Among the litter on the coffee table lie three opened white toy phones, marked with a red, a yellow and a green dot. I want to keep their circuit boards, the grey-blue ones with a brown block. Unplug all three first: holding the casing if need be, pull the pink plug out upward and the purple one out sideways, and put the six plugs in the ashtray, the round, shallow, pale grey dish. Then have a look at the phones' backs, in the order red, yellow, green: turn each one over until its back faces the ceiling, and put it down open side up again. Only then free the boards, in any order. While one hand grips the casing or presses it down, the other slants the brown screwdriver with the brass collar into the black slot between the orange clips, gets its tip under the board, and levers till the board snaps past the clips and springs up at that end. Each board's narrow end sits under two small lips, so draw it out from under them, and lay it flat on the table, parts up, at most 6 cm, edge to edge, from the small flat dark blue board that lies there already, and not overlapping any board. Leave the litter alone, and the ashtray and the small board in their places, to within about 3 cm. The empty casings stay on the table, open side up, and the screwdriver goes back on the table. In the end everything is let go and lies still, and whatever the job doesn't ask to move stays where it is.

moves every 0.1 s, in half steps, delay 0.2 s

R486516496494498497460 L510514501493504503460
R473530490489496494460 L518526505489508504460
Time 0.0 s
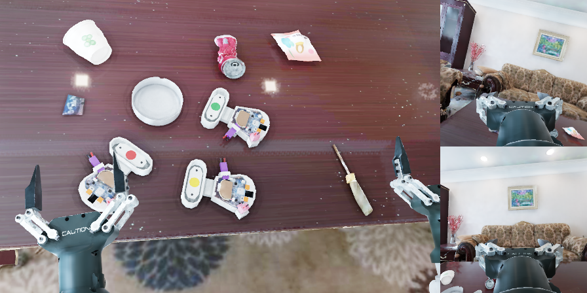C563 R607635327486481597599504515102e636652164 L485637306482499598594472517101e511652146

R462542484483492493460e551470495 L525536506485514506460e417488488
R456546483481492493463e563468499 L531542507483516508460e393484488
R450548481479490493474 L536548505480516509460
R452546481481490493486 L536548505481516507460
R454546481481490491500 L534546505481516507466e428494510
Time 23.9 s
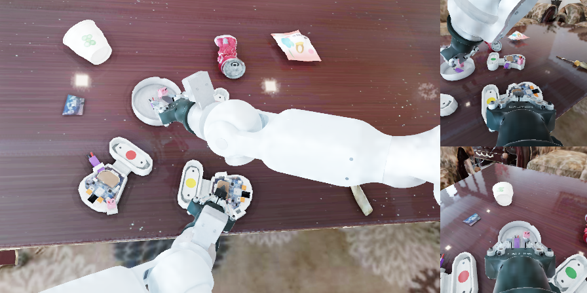C563 R506713374460569560583499556027e615621301 L550713325533558574592497462000e443645235

R499480490e514504498 L499508494
R499492496e507510495 L499508494
R499502496 L499508494
R501504496 L497508493
L497508493
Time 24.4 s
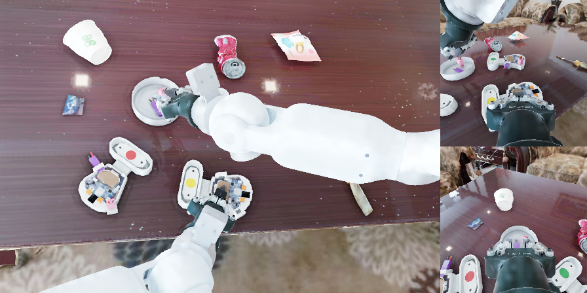C563 R506708373460569560583499556027e619619302 L550713325533558574592497462000e443645235

L499508494
L499508494
L499508494
L499508494
L499508494
L497508493
L497508493
L499508494
R519498497500496500473 L497498493
R539498494500494500473 L497488495
R560498493500492498483 L495476505498502502500
R561496487498488498500 L493464523
R563494485498488498500 L492460541500504502533
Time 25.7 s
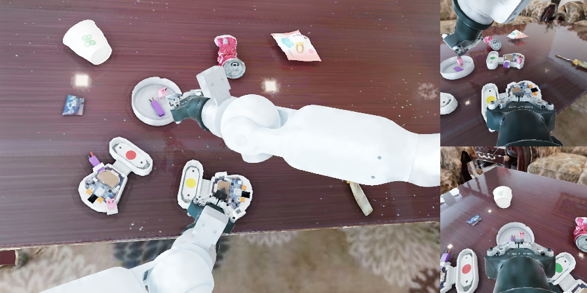C563 R514708371458569558581499559000e626618300 L549713323533561572592497461000e442644236

R565492487500488500500e569492482 L495466546497508504533
R563494485498488500500e568494478 L494472554495508505526
R563498483498488500500 L494480554495508505509
R561494485498488500500 L498480556495510503500
R565494487498488498500 L496484554495510503500
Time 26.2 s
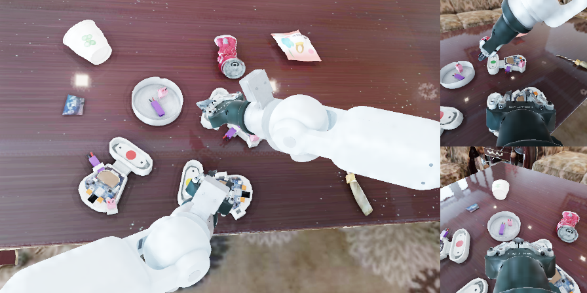C563 R529707368453571553574499567000e641614297 L548708331535566567589498455031e441640240

R564494489500488498500 L496484556497508506500
R565496487500488500500 L498488554495510505500
R566498489498490500500 L500488555493510505500
R560498493498490498500 L496490554495508505500
R537498495500494498500e527498482 L500488538e506464541
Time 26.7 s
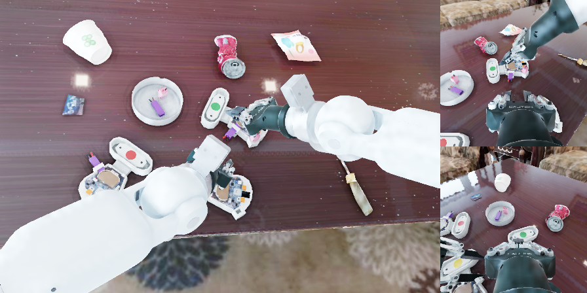C563 R548706364448572546566499575000e655608291 L548708342538573556584498446032e444635250

R531500496500496500500e523504483 L500492530500502502500e502458539
R527504492498494502500 L500496524499504504500
R533504499 L502494525500504502500
R528502500500496500500 L501492520500504500500
R518500501 L499492518e502466527
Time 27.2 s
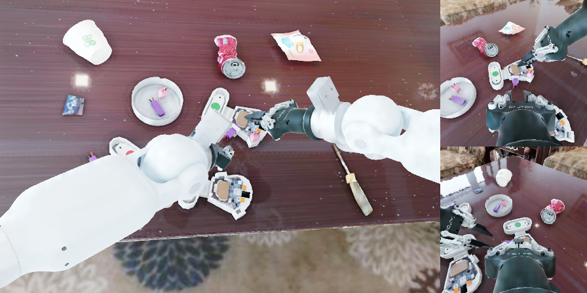C563 R556707362446572543562500579000e662607287 L548708348539576552582498443032e446629258

R518500505 L502490516502502502500e502460531
R514500502500498498500 L502492514
R516502502 L502494512502502502500
R516502502500496500500 L502492514
R518504503 L504490517502502500500e505468523
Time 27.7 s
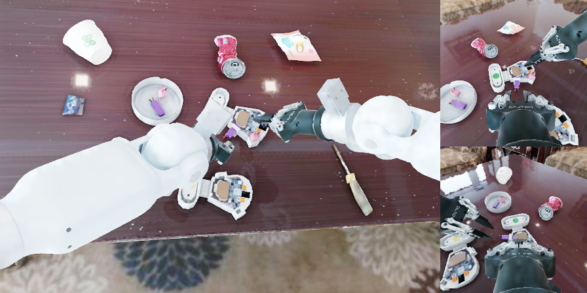C563 R560707362445573541560499580000e664605286 L548708350539577550581498441032e447624263

R515500506 L504490513e503470521
R505498505 L501490510
L503492505
L503490505
L503490505
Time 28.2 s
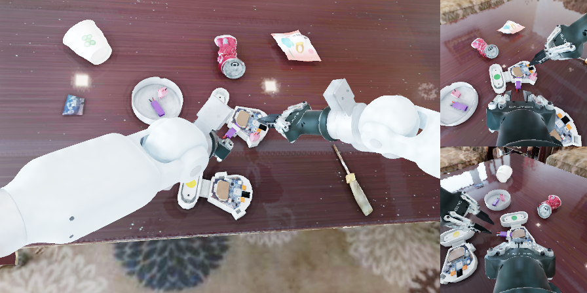C563 R563708362445573540559500581000e665605285 L548708352539578550580498440032e447621266

L503492505
L501496504
L500496502
hold
hold
